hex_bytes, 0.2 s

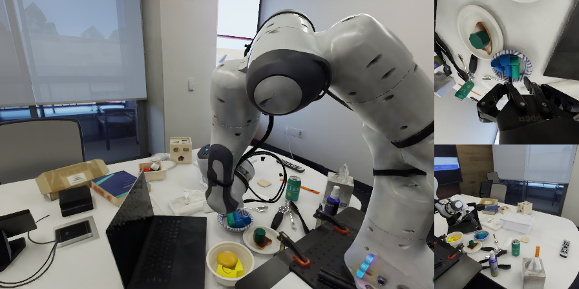R 68 560 785, 26 88 39, -97 25 7, 39. Camera 656, 1 35 94, 100 -4 0

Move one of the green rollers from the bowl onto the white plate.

7CD82E82D7F281C7AA8DE
